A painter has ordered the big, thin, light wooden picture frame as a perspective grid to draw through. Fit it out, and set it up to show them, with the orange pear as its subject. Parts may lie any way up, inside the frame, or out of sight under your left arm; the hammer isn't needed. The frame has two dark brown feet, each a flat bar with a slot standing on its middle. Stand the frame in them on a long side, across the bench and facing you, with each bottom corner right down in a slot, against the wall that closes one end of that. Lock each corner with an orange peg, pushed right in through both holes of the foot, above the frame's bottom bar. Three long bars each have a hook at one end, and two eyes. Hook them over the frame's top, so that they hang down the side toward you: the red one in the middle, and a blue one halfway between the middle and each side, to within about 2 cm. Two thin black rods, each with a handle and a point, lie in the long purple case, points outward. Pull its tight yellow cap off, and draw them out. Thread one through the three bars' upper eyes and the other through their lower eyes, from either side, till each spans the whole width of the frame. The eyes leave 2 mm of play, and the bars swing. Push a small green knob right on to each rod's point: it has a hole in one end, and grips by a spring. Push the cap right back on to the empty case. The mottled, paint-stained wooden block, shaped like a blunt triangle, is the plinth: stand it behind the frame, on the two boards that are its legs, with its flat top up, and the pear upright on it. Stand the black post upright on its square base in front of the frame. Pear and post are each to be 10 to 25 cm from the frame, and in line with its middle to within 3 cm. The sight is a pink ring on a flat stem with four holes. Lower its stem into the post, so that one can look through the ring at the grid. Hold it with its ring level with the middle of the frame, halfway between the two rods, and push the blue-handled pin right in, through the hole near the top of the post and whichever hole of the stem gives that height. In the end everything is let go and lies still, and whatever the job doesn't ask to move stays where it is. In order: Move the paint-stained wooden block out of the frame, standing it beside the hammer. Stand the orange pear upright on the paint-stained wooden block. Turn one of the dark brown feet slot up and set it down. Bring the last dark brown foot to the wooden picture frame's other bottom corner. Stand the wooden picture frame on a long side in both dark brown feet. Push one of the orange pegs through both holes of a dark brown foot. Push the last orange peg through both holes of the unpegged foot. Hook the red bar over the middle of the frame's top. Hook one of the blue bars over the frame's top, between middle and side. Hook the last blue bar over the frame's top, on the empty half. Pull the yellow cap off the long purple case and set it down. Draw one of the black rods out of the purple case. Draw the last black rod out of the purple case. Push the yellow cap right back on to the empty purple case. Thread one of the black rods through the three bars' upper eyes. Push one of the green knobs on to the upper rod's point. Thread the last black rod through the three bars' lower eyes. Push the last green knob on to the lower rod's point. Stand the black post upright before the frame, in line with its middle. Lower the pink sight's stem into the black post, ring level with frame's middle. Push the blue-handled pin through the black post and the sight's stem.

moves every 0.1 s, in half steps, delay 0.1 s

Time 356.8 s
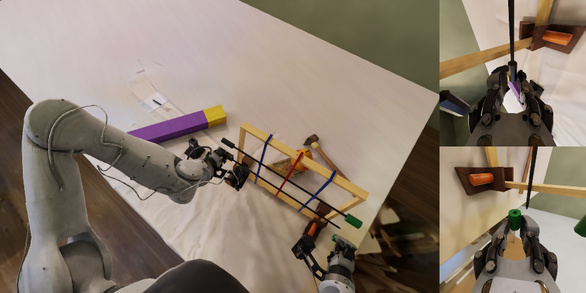C560 R597693283548550572529414541022e591627173 L505691356546561565465579450015e415602323

R543488514499508498490
R514490527
R500494527
R495500516
R498502505
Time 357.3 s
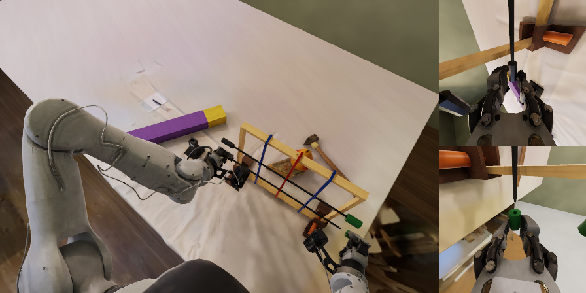C560 R602691286551550570530413540022e591626174 L505691356546561565465579450015e416602323

hold
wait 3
R495498503
R488498506
R485498510
R483500511
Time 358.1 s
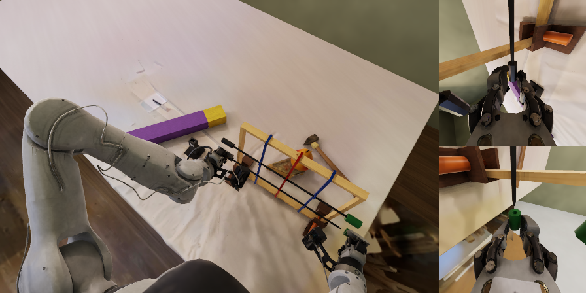C560 R601691288551550570530413540022e591626176 L505691357546561565465579450015e416602323

R485500510
R485500510
R485500510
R485500510
R485500510
